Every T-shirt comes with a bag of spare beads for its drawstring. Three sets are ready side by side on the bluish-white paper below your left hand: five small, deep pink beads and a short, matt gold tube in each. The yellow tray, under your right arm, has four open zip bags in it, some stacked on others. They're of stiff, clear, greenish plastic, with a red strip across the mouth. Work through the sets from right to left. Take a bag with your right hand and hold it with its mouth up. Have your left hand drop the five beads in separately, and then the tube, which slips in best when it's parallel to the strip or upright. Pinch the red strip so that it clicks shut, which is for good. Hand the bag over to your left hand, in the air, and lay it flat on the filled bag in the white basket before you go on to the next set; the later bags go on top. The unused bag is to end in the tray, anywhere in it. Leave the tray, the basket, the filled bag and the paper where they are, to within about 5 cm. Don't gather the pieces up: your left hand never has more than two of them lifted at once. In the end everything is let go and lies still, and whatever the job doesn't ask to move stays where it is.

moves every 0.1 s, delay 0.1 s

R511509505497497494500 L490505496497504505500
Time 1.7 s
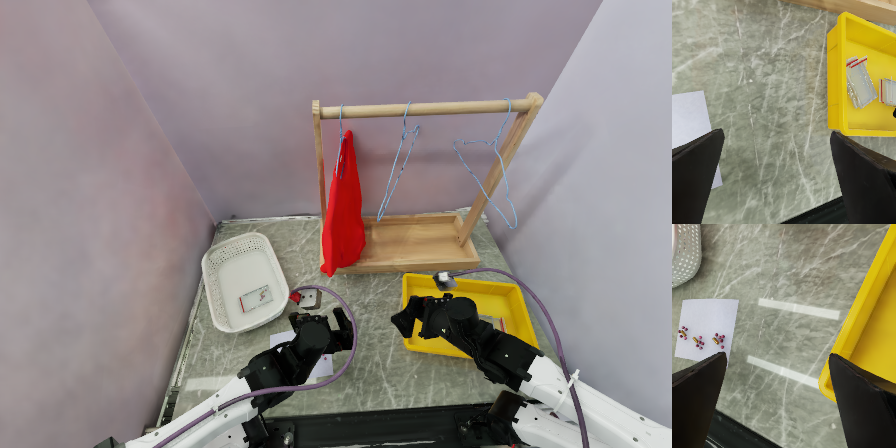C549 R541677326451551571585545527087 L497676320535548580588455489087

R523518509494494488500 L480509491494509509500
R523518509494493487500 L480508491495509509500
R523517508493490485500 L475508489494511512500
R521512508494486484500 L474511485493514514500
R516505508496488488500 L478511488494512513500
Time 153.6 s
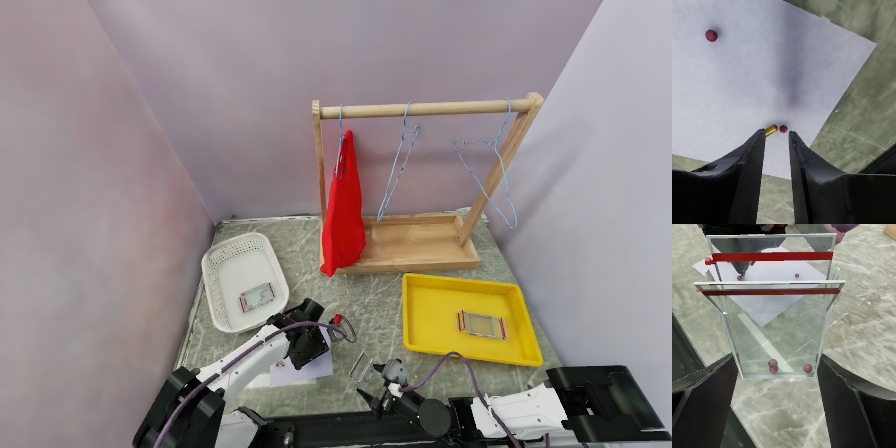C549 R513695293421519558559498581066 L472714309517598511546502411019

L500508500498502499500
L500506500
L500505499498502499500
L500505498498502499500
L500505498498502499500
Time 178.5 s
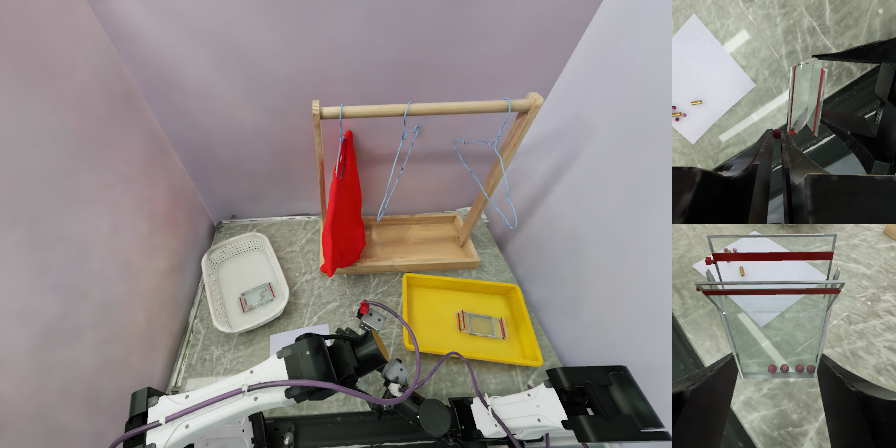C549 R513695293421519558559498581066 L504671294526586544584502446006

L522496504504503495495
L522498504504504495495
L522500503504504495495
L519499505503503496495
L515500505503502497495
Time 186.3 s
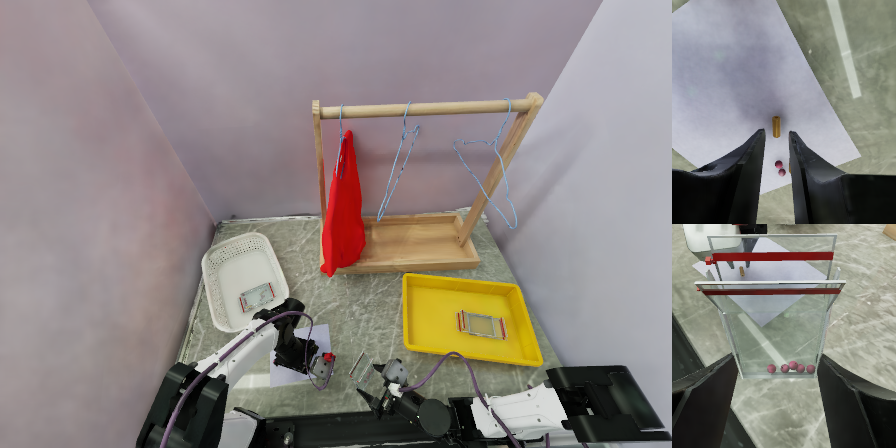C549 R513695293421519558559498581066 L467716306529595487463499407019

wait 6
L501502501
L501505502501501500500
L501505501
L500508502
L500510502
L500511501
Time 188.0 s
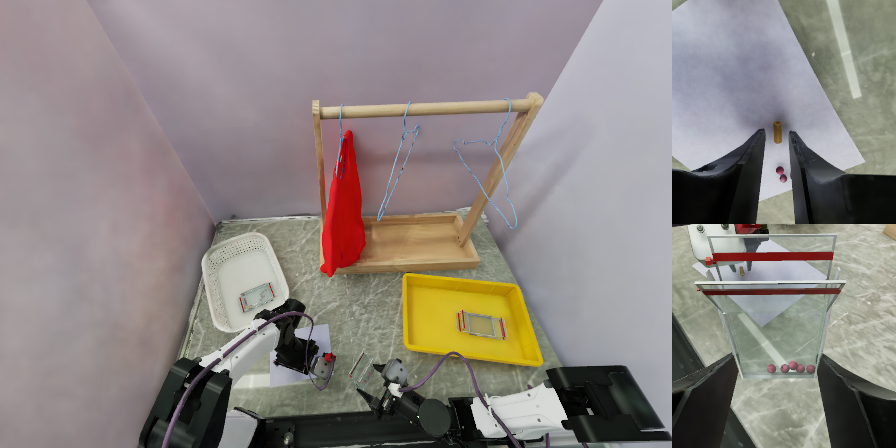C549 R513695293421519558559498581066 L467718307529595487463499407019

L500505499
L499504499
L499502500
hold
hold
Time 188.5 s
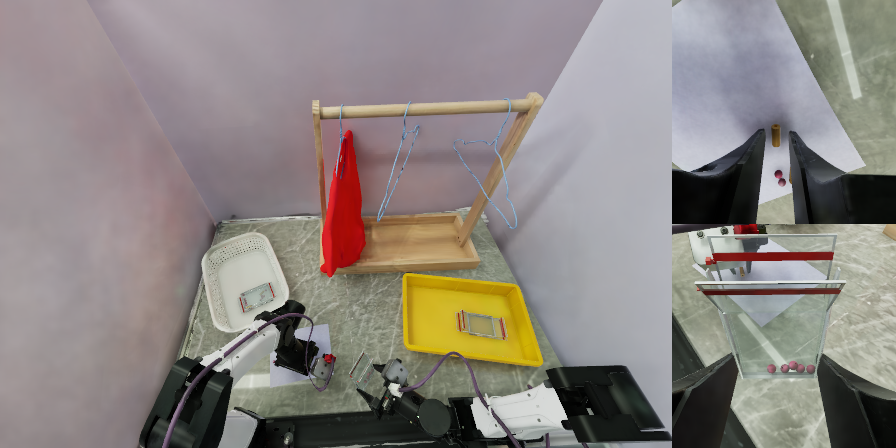C549 R513695293421519558559498581066 L467719306529595487463499407019

hold
hold
L499500500500501500481
L500500500500501500481
L500500500500501500489
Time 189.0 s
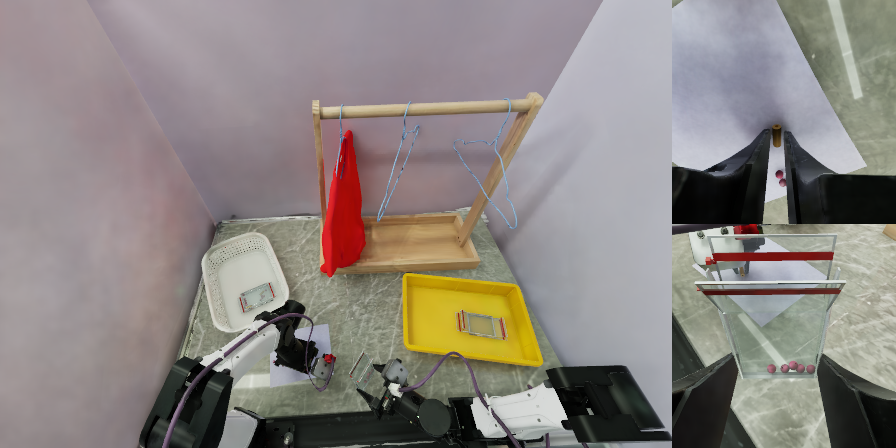C549 R513695293421519558559498581066 L467719307529595488463499407008

L500500500500500500495
L500500500500500500495
L500500500500500500495
L502478500499494499495
L503457499499487499495
L507440499499480498495
L511432498500474497495
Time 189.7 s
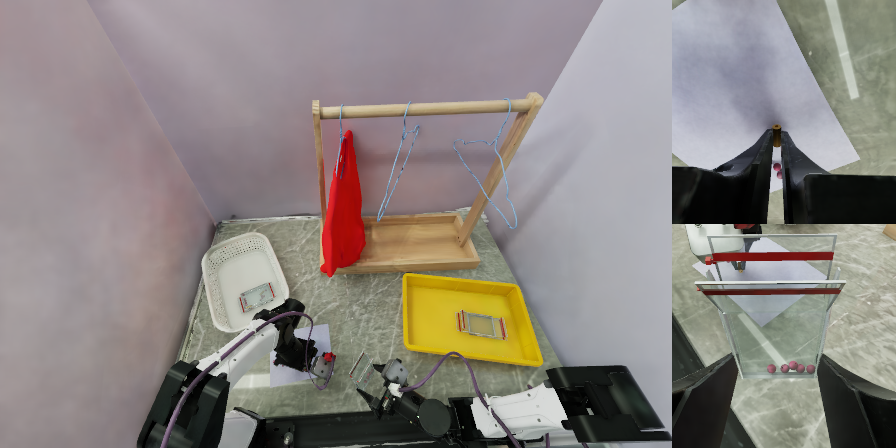C549 R513695293421519558559498581066 L467715307530595489466500406005

L511436492497471497495
L510442486493469497495
L509443486493468497495
L510442487494467496495
L512444488495467496495
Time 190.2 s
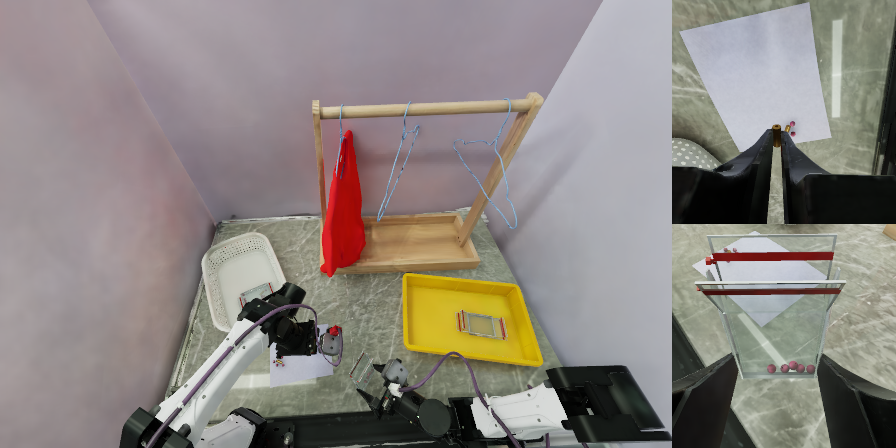C549 R513695293421519558559498581066 L472692308535594501495503400005

L514446488496467496495
L517453488497466497495
L519458489498466498495
L524465489499465498495
L528469491500464497495
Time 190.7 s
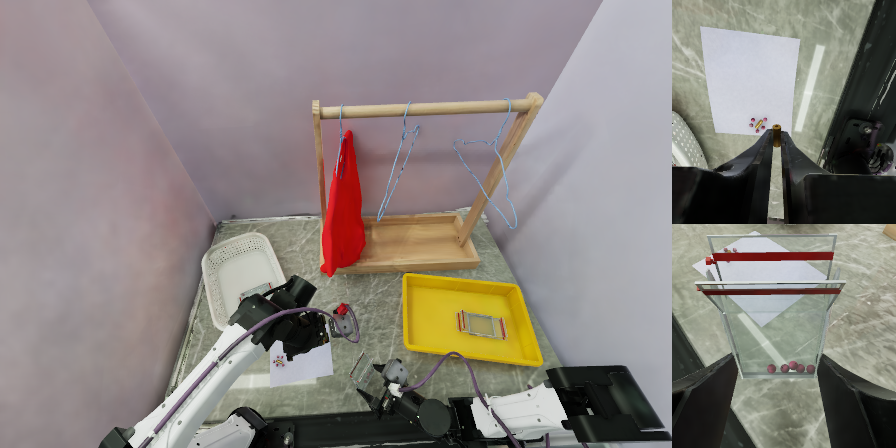C549 R513695293421519558559498581066 L480675304537592510525500403005

L534478492501463497495
L538485494502463497495
L532490500503469497495
L535491504505469495495
L536489507506470493495
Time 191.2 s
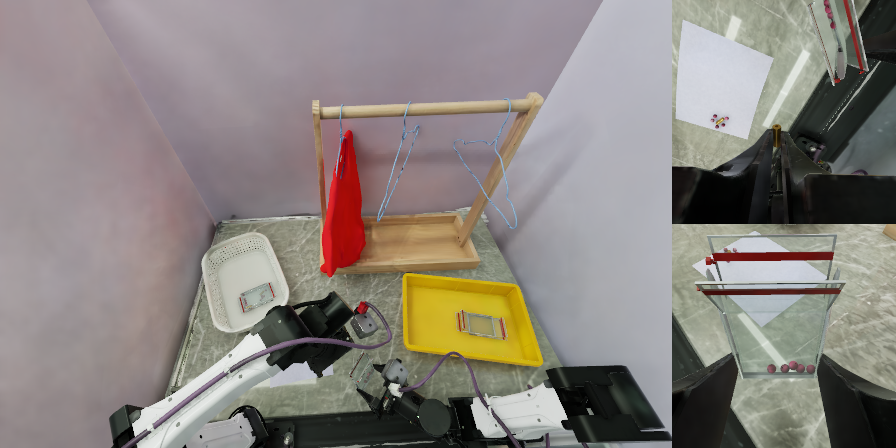C549 R513695293421519558559498581066 L493671296531593517551499414006

L538488506507472493495
L537490506507475492495
L531491508507477492495
L526491510507479492495
L524490510507482492495
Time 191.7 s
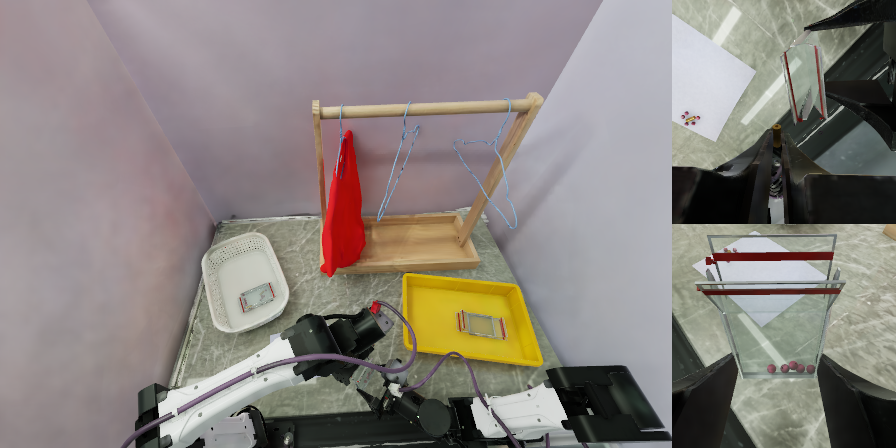C549 R513695293421519558559498581066 L503673294526593525569501427006

L522489510506485492495
L518488510506488493495
L517489510506490493495
L517490510506490493495
L517491509506490493495
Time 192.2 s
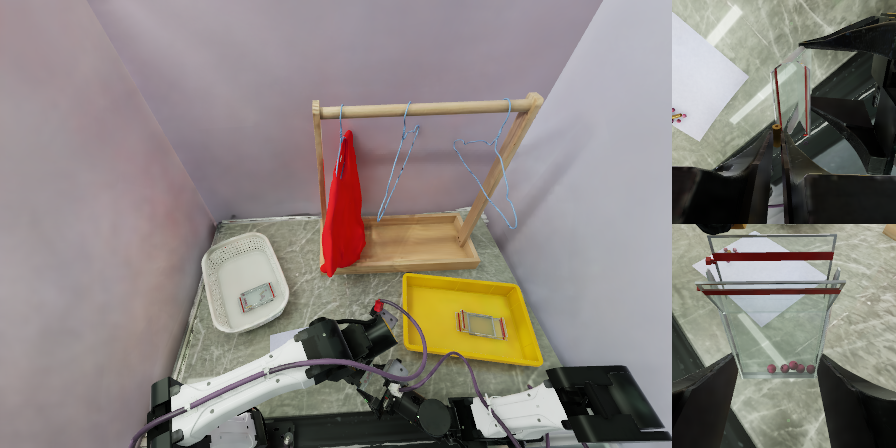C549 R513695293421519558559498581066 L506673294524593530576501435006

L518492508506490494495
L516490509506492494495
L514489510506493493495
L512487511505494493495
L510487512505494493495
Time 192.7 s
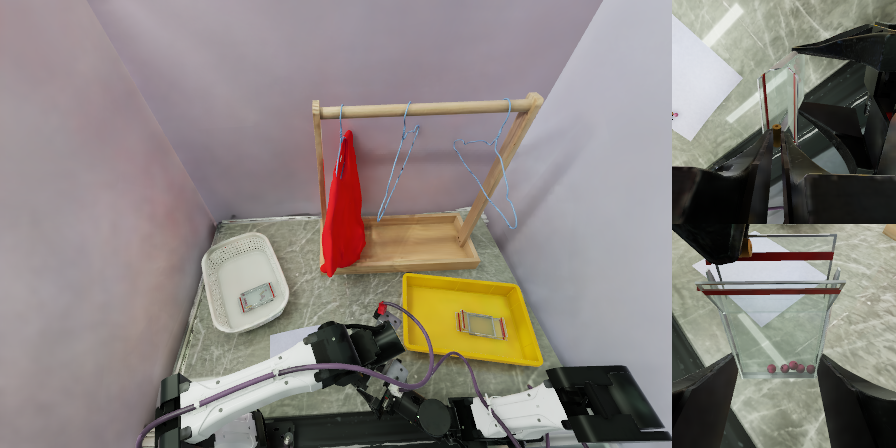C549 R513695293421519558559498581066 L509675293522592531579502438006

L510487511505495494495
L510487511505495494495
L509489510505496494495
L505493508504497496495
L502498505502498498495
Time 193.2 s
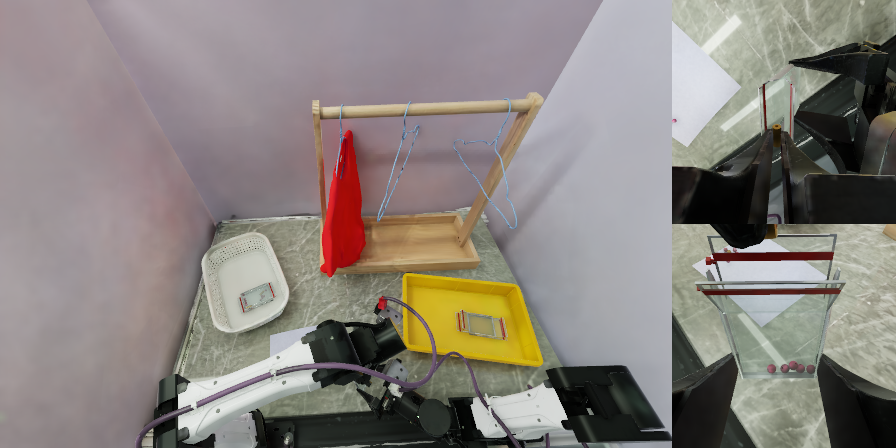C549 R513695293421519558559498581066 L511672295525590535581500441006

L500499502
hold
hold
L498500500
hold
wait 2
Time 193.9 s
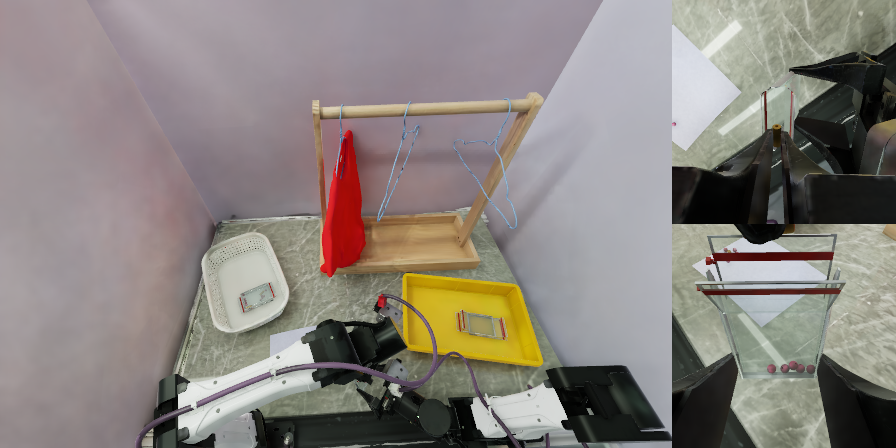C549 R513695293421519558559498581066 L512671296526589537582500442006

hold
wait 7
L499502499
hold
L499501499499500501540
L499501499499500501540
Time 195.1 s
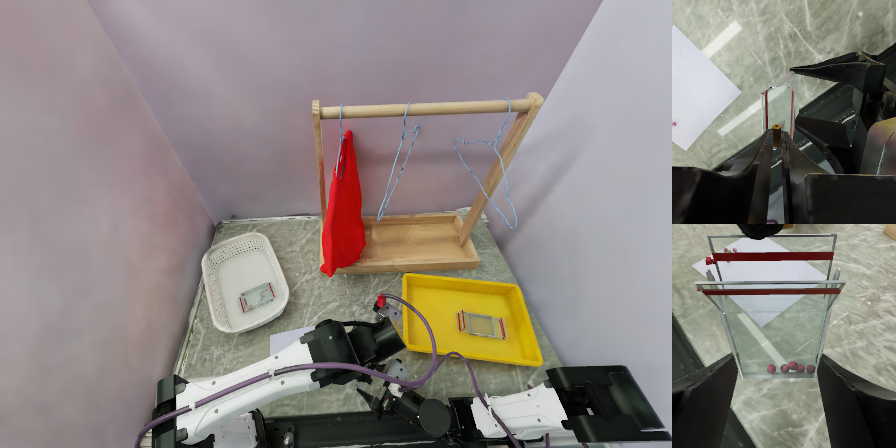C549 R513695293421519558559498581066 L511671296526589537582500442008

L500501499500500501540
L500501499500500501513
L500501499500500501509
hold
hold
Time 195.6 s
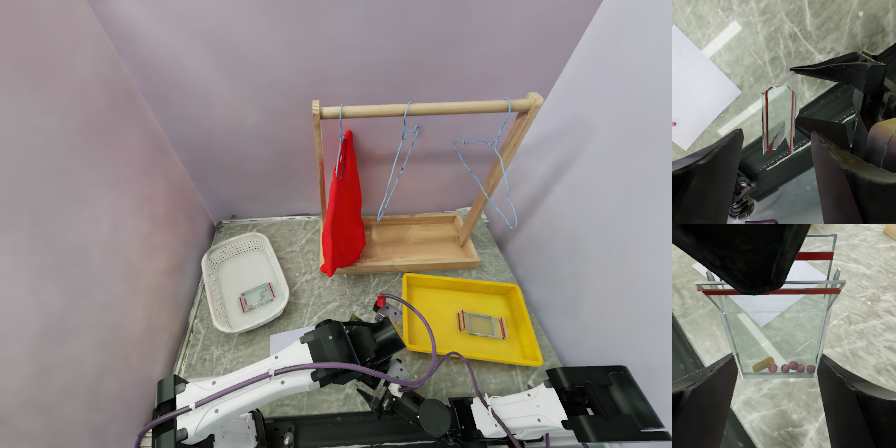C549 R513695293421519558559498581066 L511671296526589537582500442055

hold
hold
L498502501492501498500
L496504503484501495500
L495506505478502492500
L494507504475503490500
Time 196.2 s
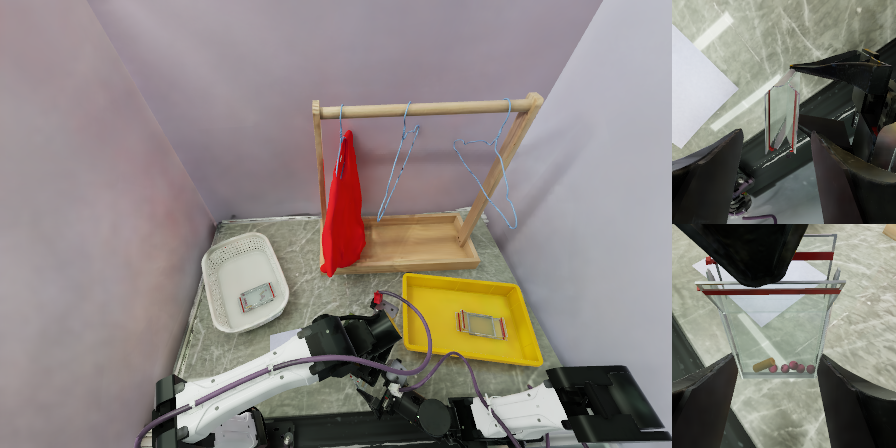C549 R513695293421519558559498581066 L510672297528591531583494444055

L499510496479506492500
L504512491485507494500
L507512489490507495500
L508513492493506496500
L508512497495504496500
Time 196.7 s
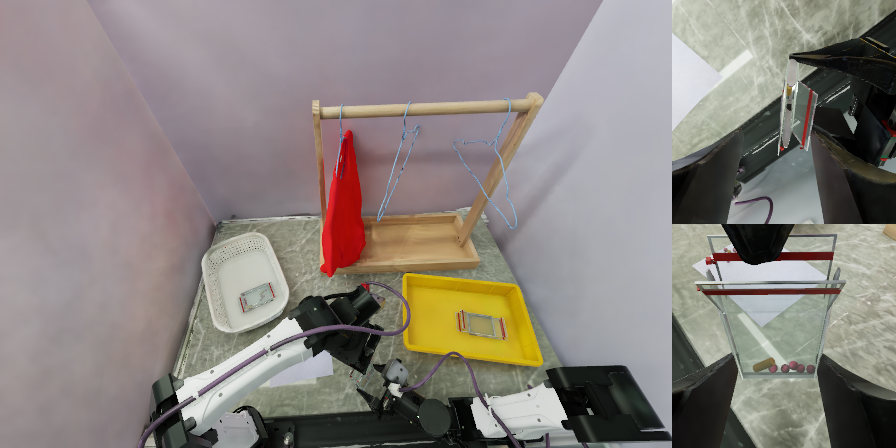C549 R513695293421519558559498581066 L508675297533593513582478446055

L508511500496503496500
L508508502497502496500
L507506502498502496500
L506503502499502497500
L505503502499502497500
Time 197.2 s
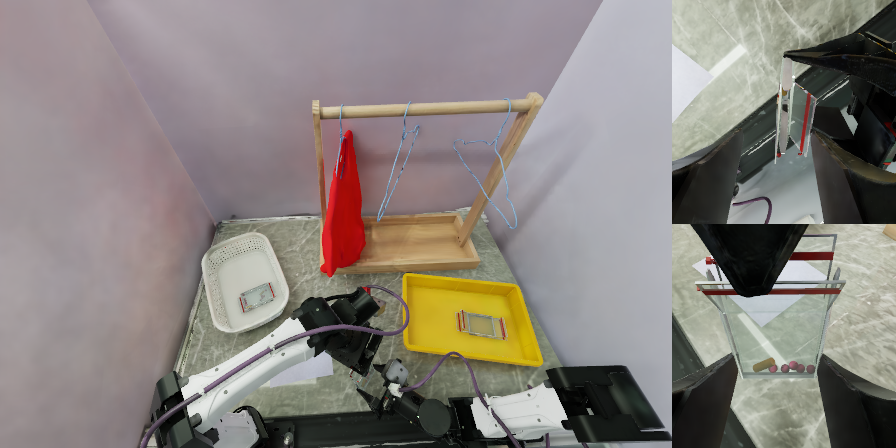C549 R513695293421519558559498581066 L509678296535593509580475446055

L505502502499501497500
L505502502499501497500
L504502502
L503502501
L502501500
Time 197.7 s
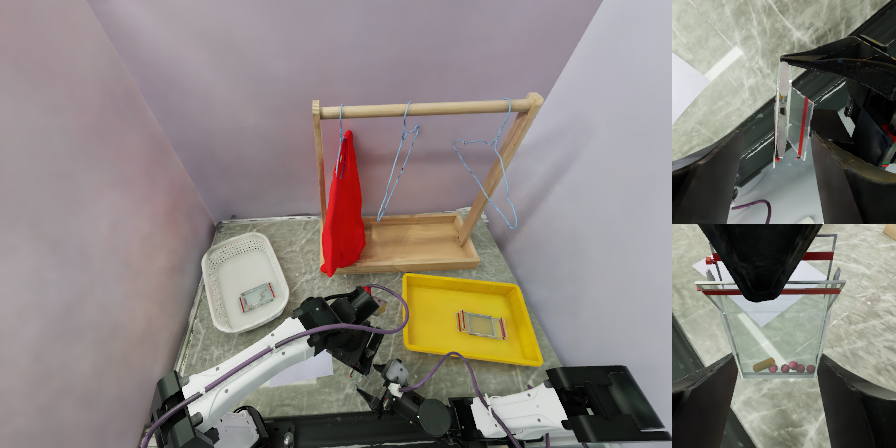C549 R513695293421519558559498581066 L509678297537592508579473446055

hold
hold
hold
hold
L499500500500500501460
L499500500500500501460
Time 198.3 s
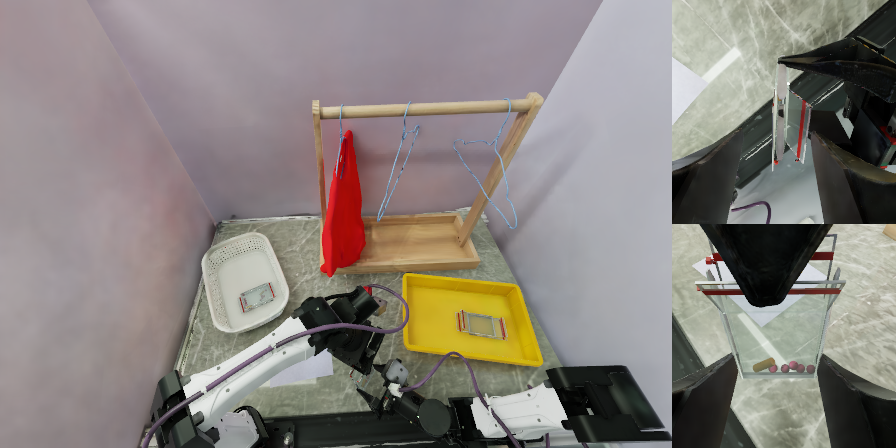C549 R513695293421520558559498581066 L510678297538592508579472445049

L499500500500500501460
L499500501501500501483
L499500501501500501490
hold
hold
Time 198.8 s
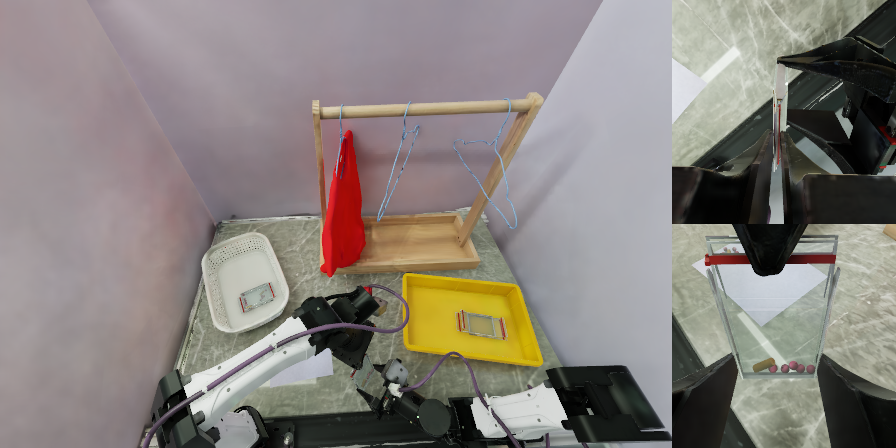C549 R513695293421520558559498581066 L510678297538592507579472445005

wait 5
L499499500500500500540
L499498500500500500540
L493485505502501499540
L487472509504502497540
L484464513505502496540
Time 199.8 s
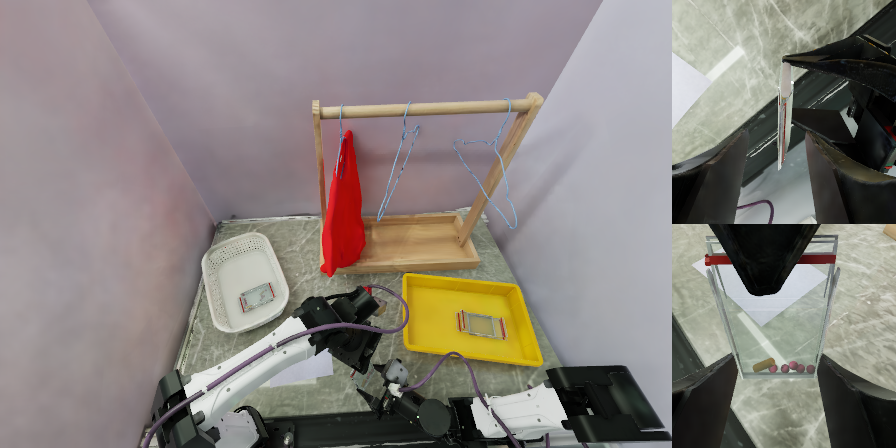C549 R513695293421520558559498581066 L509678298536593508579474444053

L476468519510504492526
L468475520515507490500
L473484513513507491500
L476488513514510489500
L482491516516512486500
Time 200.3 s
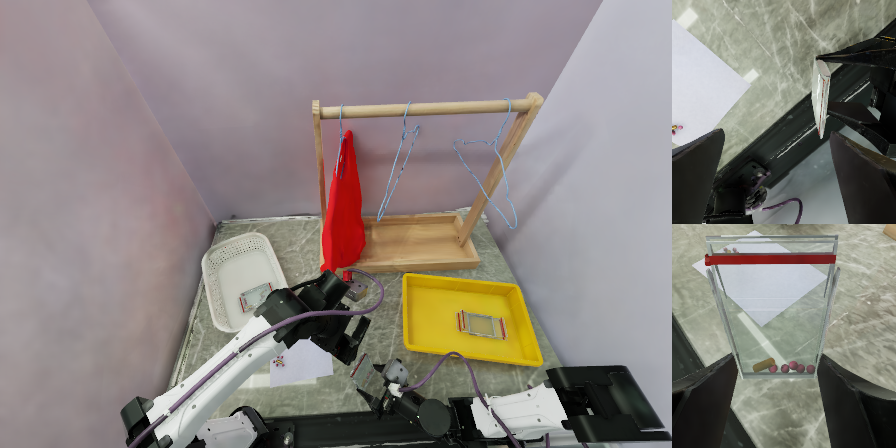C549 R513695293421520558559498581066 L498668305541589520576478439086

R499496505501496502490 L484494519518513484500
R499491509502491503490 L488491518520515481500
R498488512503487504490 L500488514522517478500
R498486510504484505490 L507488512522518477500
R495485505504480505490 L512490510521518477500
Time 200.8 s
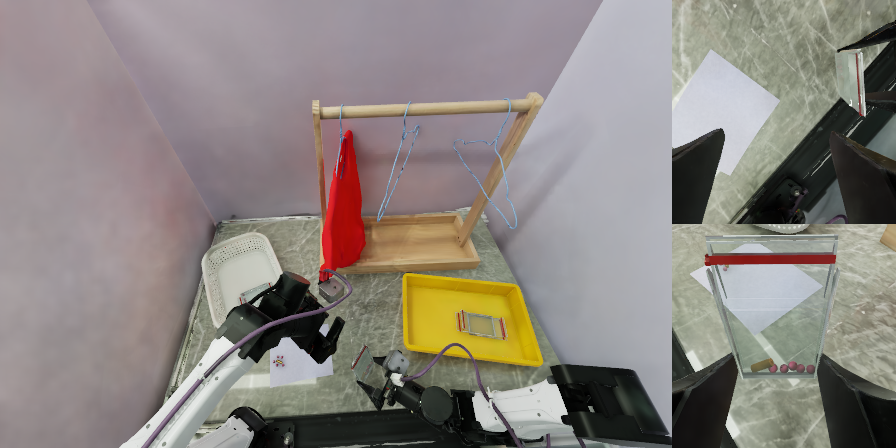C549 R513693298419517556557500582066 L488669310555578531567482428086

R494485503505479505490 L514488509521518476500
R494484501505478505490 L517488507521518475500
R493483500505477506490 L518487505521518474500
R493483499504477506490 L520486503521519473500
R493482499504476507490 L521484502520519472500
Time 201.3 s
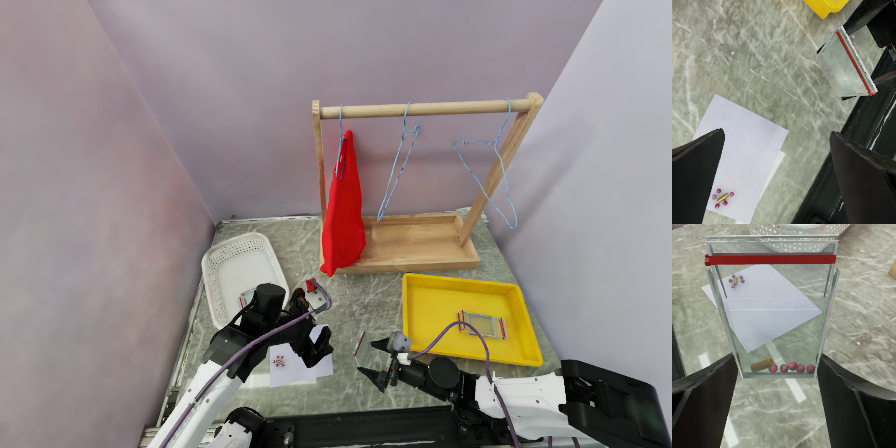C549 R512688305410510543543501590066 L489671312574558535552484416086

R491482498504476507490 L521483501520520472500
R489480499504476507490 L521482500519520472500
R488475500504476508490 L520480498519520471500
R489472502505477510490 L519479497519520471500
R490474501504478509490 L518478495517519472500
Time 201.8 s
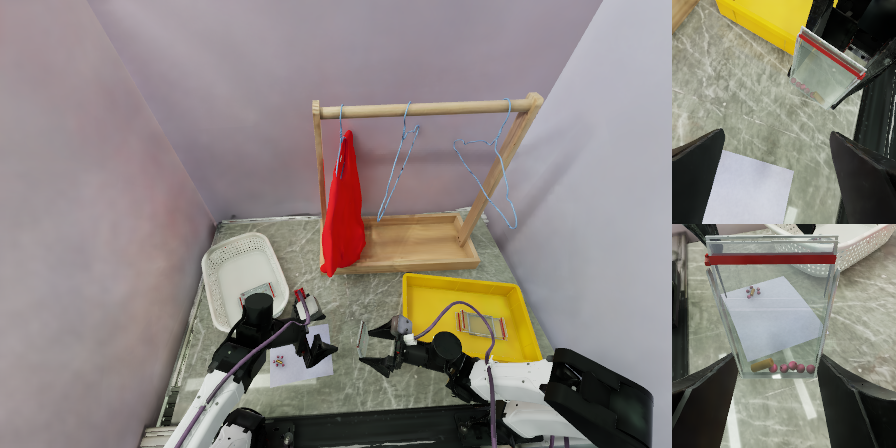C549 R512684310403504524525502597066 L493672314590531530535487407086

R492480498503480508490 L516478494515518475500
R493481496502482507490 L513477493514516478500
R494484495501486505490 L508477493512512484500
R495486496501488504490 L506478492511511486500
R496488498500489504490 L506481492510510487500
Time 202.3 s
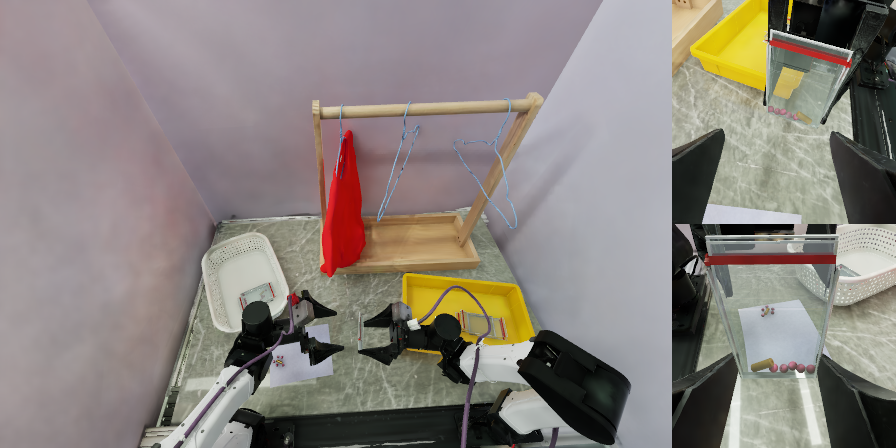C549 R510679312400496508508501600066 L498671315598506519519491402086

R497490502500490503490 L506488491507510487500
R497491504499490503490 L505490490506510487500
R497491502500491503490 L504486489508509489500
R497493499500493502490 L502483488509507491500
R498496497499495501490 L500484487508506494500
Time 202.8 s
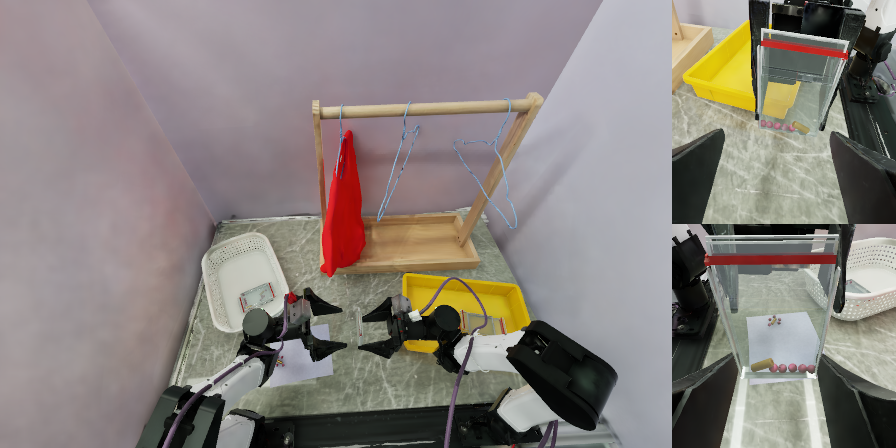C549 R509676314400492499499500600066 L501670316599493512511493401086

R499497497499497500490 L499488487506505497500
R499497499 L499495488502504499500
R498498500 L499498490500503499500
R499498500 L499499491
L499499494
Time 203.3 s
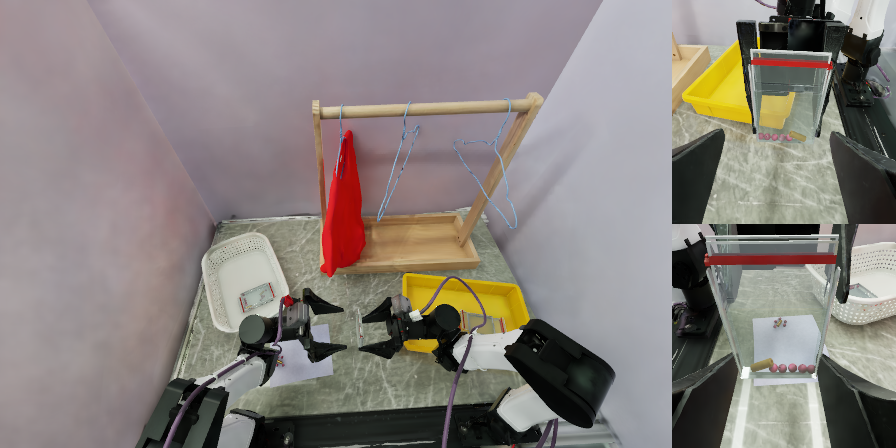C549 R509675313401491496496500600066 L501667314599489507507498400086

L500499497
hold
hold
hold
hold
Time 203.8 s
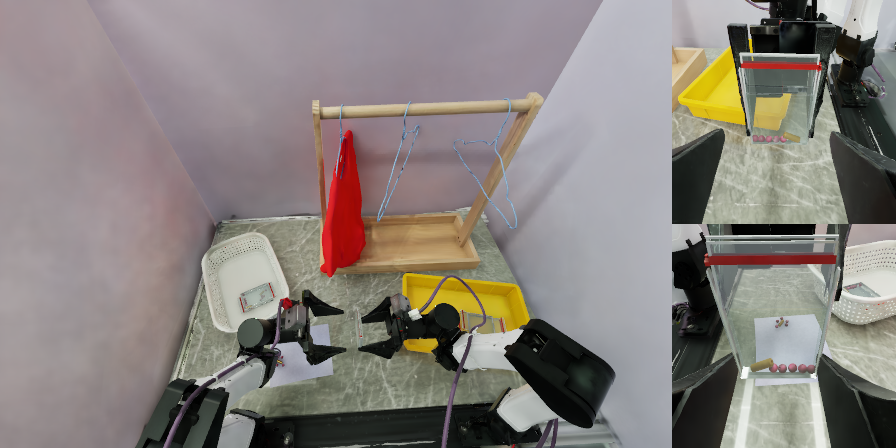C549 R509676313400491495495501600066 L501666312599488506506499400086

hold
R500498501
R500498501
R500498500
hold
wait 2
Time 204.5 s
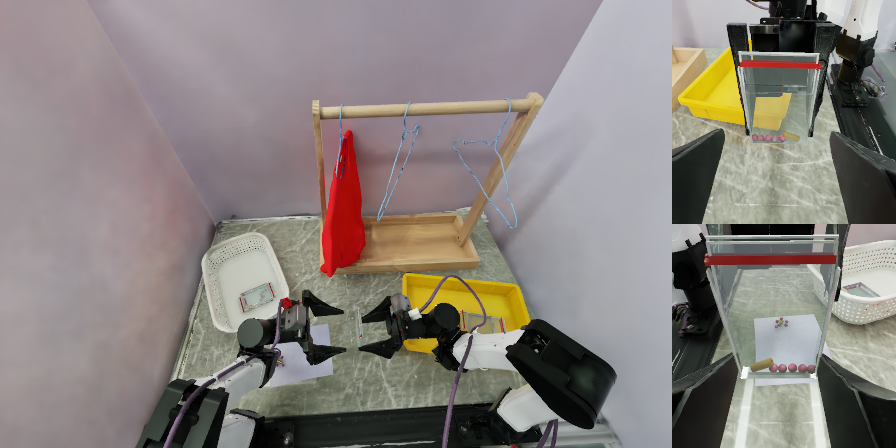C549 R509675313400491495495501600066 L501666312599488506506498400086

L508500502500502502500
L515499502500504503500
L517498504500504503500
L515495507
L512496509
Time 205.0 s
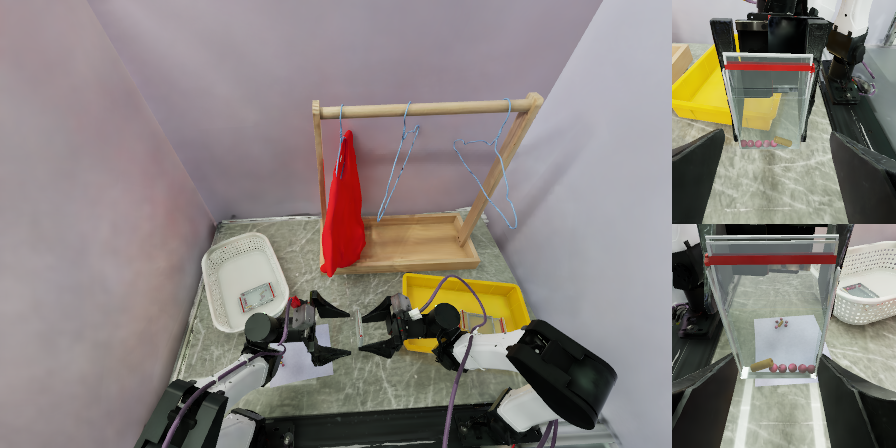C549 R509675313400491495495501600066 L505667311600491501500496400086

L508497509
L509495508503498499500
L510494508503498499500
L508494507503498499500
L509494508503499499500
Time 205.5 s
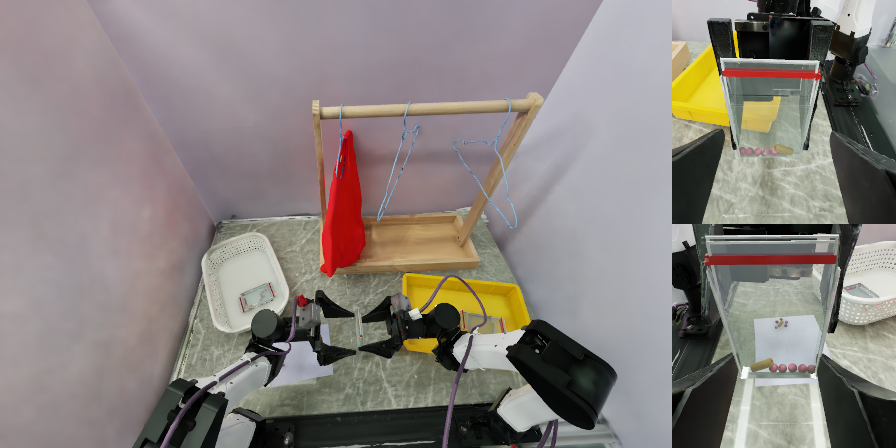C549 R509675313400491495495501600066 L507668311600492501501495400086

L509494508503498499500
L509494508503499499500
L508494507503498499500
L506494507503499499500
L504494508503499499500
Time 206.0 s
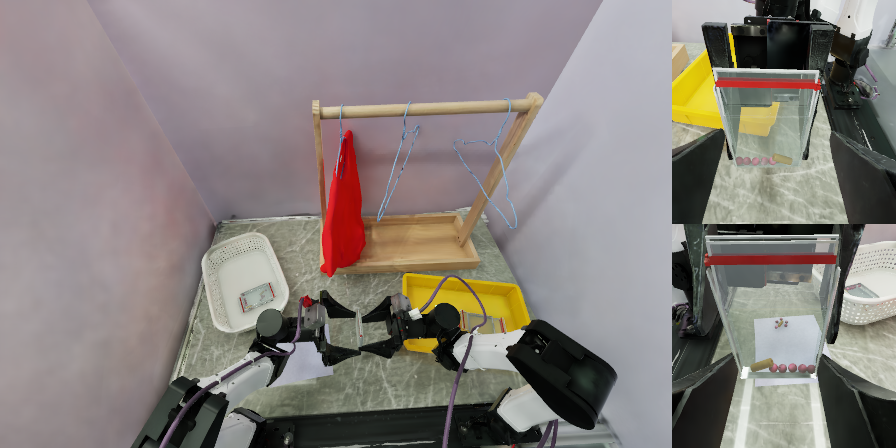C549 R509675313400491495495501600066 L510668311600492501501495400086

L503494508503499499500
L503494508503499499500
L502494508503499499500
L502495506
L501497503
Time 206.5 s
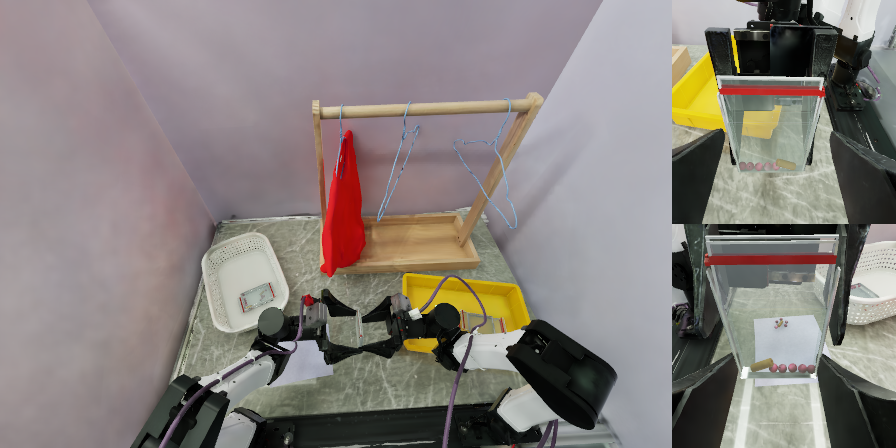C549 R509675313400491495495501600066 L511667312600491502501496400086

L500498502
hold
hold
hold
L500500500500500500468
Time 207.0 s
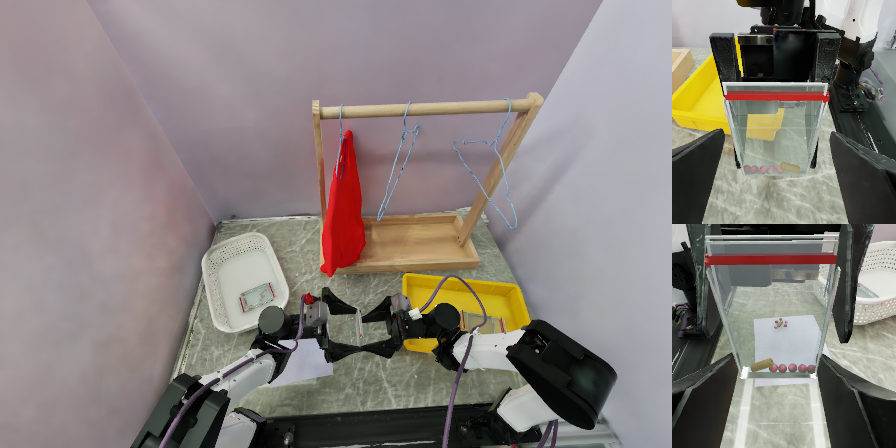C549 R509675313400491495495501600066 L511666312600491502502497400086

L500500500500500500468
L500500500500500500478
L500500499500500500489
L500500499500500500489
L500500499500500500489
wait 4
R500501500500500500520
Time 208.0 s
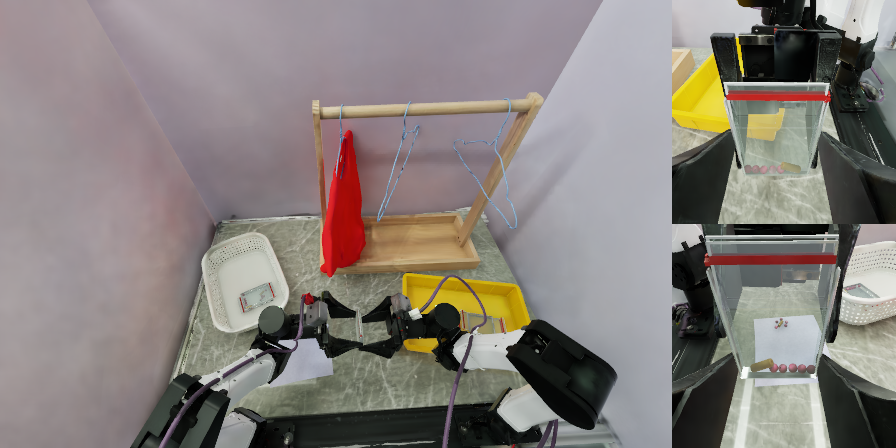C549 R509675313400491495495501600066 L511666313600491502502497400066

R500501501500500500520
R500501500500500500518
hold
hold
hold
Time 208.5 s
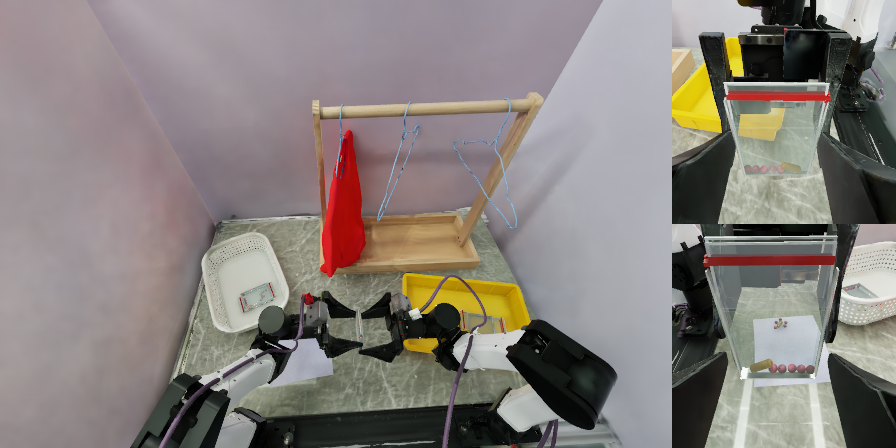C549 R509675313401491496496501600085 L511666313600491502502497400066

hold
R510503500499500496500 L485500499500499503490
R519504501499501492500 L470501499500499506490
R528506500499502488500 L456501499500498508490
R523506496500500489500 L465506497499500507490
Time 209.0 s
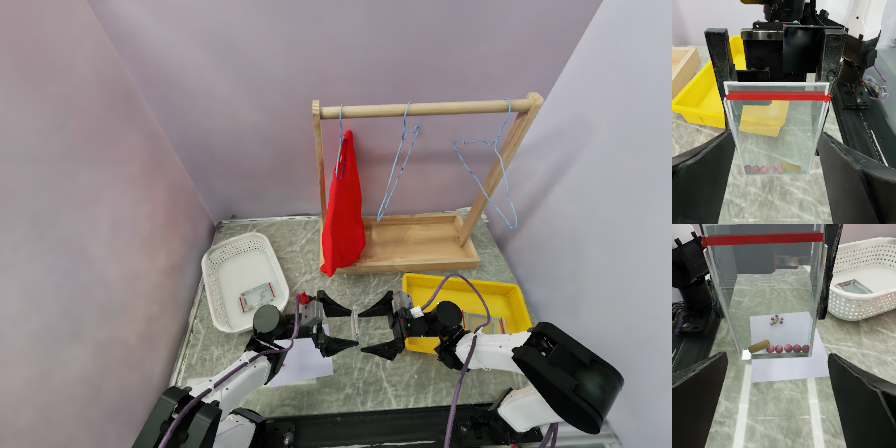C549 R512674315400493498498500600085 L506664313600493505505500400066

R527514494498499487500 L466514493495502511490
R532524496495498484500 L465518492493502515490
R538525498494499483500 L459515493493500517490
R542521497495498483500 L455511492494500518490
R541519494495497484500 L449517487491500521490
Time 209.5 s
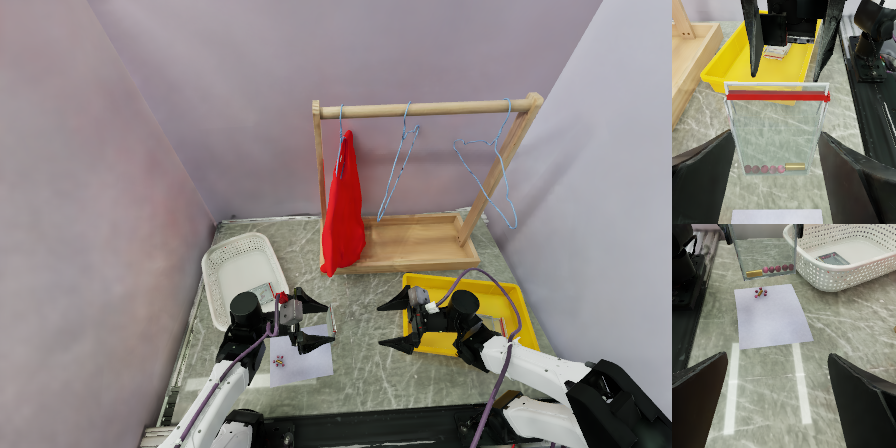C549 R524675318400506505505497600085 L493664316599505512512505401066

R537515494495496486500 L447519484490499520490
R538515493494496486500 L440516483490499522490
R540515491494495486500 L435512483491498524490
R537512489494495488500 L438508482491499523490
R538512486494494489500 L439507485491499524490
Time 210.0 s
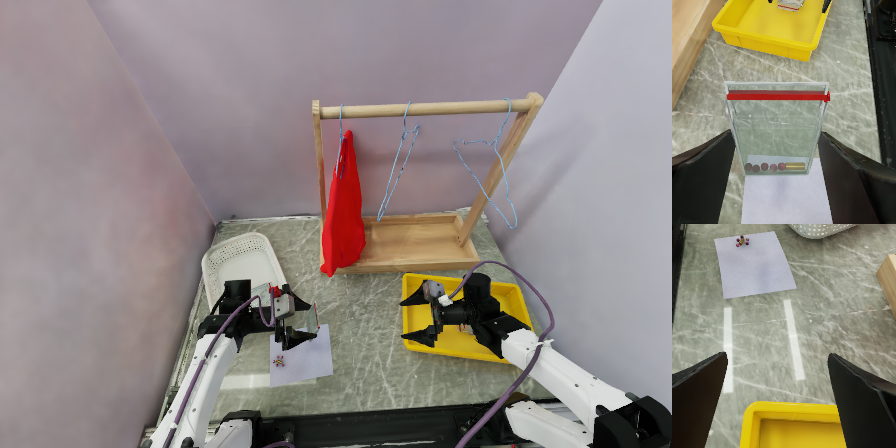C549 R540679324404525511510496599085 L481670319595525518518503402066

R538514483492494489500 L443508489490500524490
R534511483492494491500 L457508490490501519490
R535507484493495491500 L470513497489501516490
R536506484494495491500 L476515507490499515490
R533504486494496492500 L477512516491496513490
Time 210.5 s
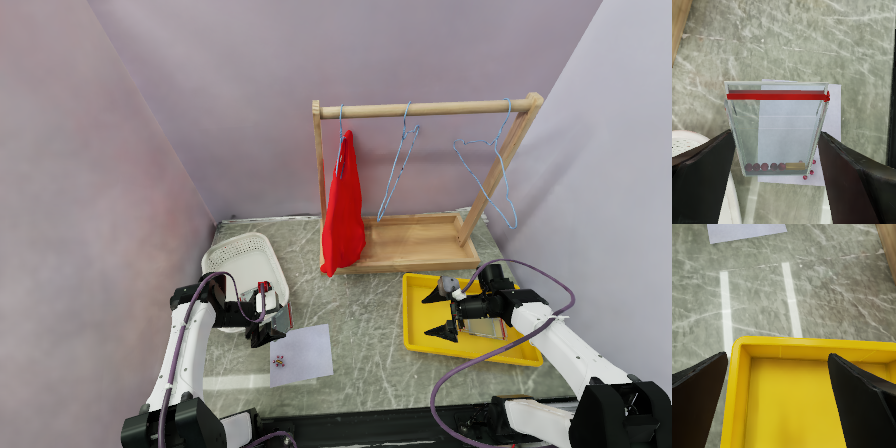C549 R556684327409541510510497599085 L462673321583553518519504402066

R535504488495497491500 L477513525492494513490
R534503487495497491500 L477515531492493514490
R532501489495498492500 L478515533493493513490
R534501491494499491500 L479516536493492514490
R535501492494499491500 L479516536493492514490
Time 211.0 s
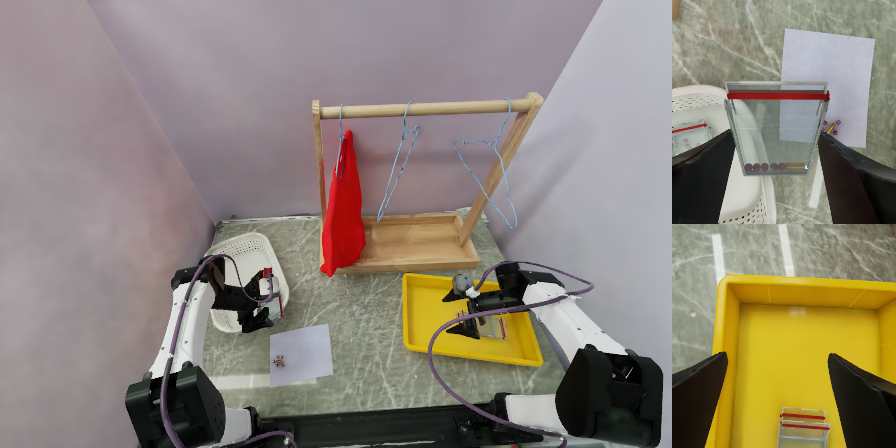C549 R571687329416554511511496599085 L452679331569570518523502403066

R532500492494499492500 L480514535494492514490
R534501493494499492500 L479515536493492514490
R534501493493499492500 L478517536493491515490
R531500493493500493500 L479516534493492514490
R531503494493500491500 L478520533493491515490
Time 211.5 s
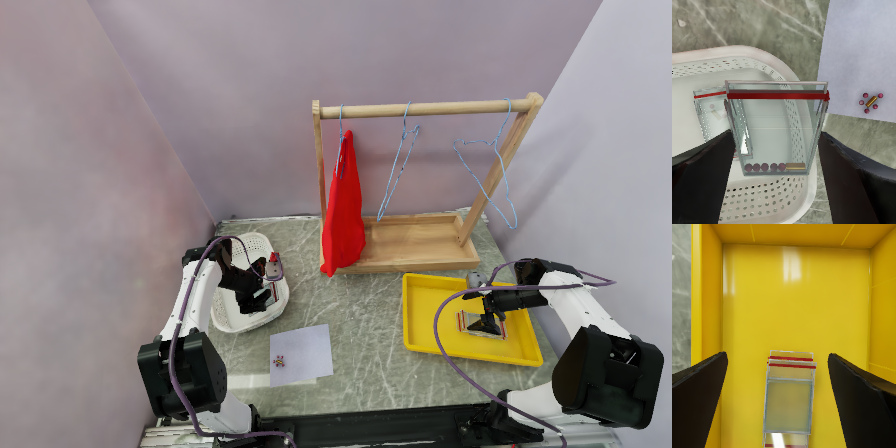C549 R587690332426566512513496599085 L443684344552584516529501404066

R530506494492501490500 L478523532492491516490
R526506494492501491500 L481522527493492514490
R523511495492502490500 L481528525492491515490
R518513496493502490500 L482530520492491514490
R515513498494502490500 L483529518493491514490
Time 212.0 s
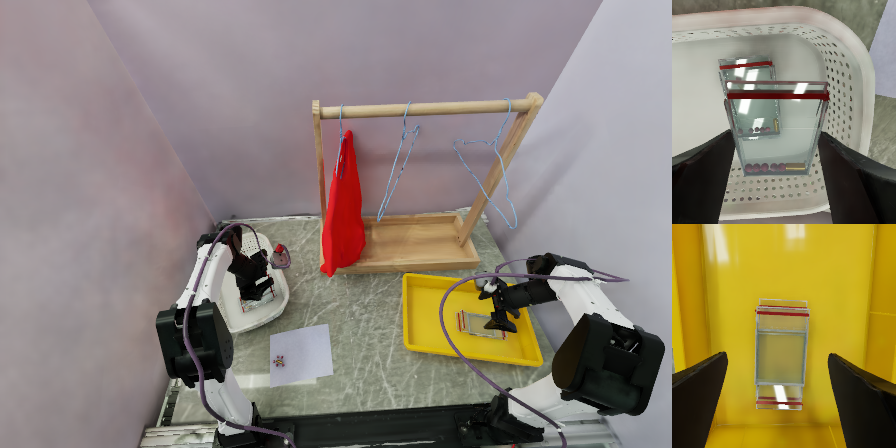C549 R600694333438578511514497599085 L435693355533594512535500406066

R511513498494503492500 L486528514494492512490
R506513496494503494500 L489524510496493510490
R502512495494503496500 L492520508497494508490
R497512492493503498500 L494517507497495506490
R494510491493502499500 L496517505497495504490
